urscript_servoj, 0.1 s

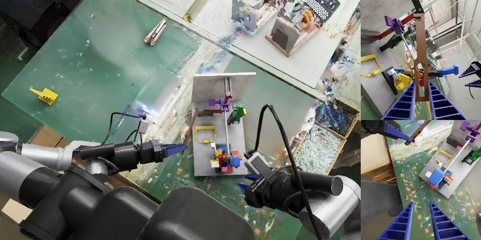R joints -55 -73 31 -131 -103 76 -93, 267 -92 295, -2 54 -84, 95 -26 -19, 32. L joints 12 70 -45 -126 55 -27 50, 277 112 208, 72 -68 -12, -22 -38 90, 24. Camera 118 25 1130, 24 15 -96, 53 -85 0
servoj([-0.9558, -1.2793, 0.5442, -2.2944, -1.7978, 1.3210, -1.6317]) # right
rq_move(175) # right
servoj([0.2019, 1.2262, -0.7935, -2.2053, 0.9635, -0.4702, 0.8723]) # left
rq_move(196) # left

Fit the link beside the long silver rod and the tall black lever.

servoj([-0.7681, -1.3521, 0.5212, -2.3176, -1.8327, 1.3036, -1.9596]) # right
rq_move(173) # right
servoj([0.2108, 1.2841, -0.8332, -2.2638, 1.0431, -0.4459, 0.7197]) # left
rq_move(255) # left
